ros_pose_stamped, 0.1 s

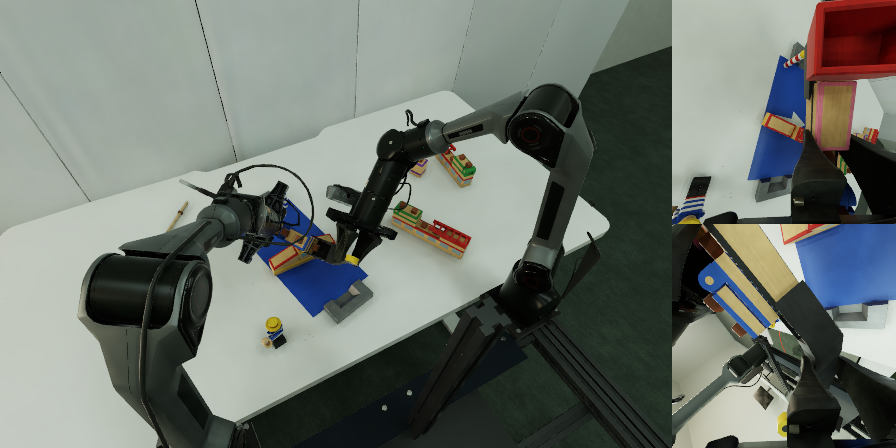R 203 -27 153, -32 64 -70, -22 -76 -61, 34. L 344 73 158, 46 -31 -83, 42 -74 52, 31. Camera -179 207 804, 55 -30 -78, -48 -88 0
right_pose: {position: {x: 0.2029, y: -0.0270, z: 0.1532}, orientation: {x: -0.920, y: 0.050, z: 0.191, w: 0.340}}
right_gripper: {position: 0.0342}
left_pose: {position: {x: 0.3436, y: 0.0733, z: 0.1577}, orientation: {x: 0.915, y: 0.277, z: 0.185, w: 0.227}}
left_gripper: {position: 0.0312}

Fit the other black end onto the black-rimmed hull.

right_pose: {position: {x: 0.2157, y: -0.0184, z: 0.1543}, orientation: {x: -0.918, y: 0.068, z: 0.171, w: 0.352}}
right_gripper: {position: 0.0000}
left_pose: {position: {x: 0.3430, y: 0.0712, z: 0.1598}, orientation: {x: 0.912, y: 0.283, z: 0.183, w: 0.234}}
left_gripper: {position: 0.0000}
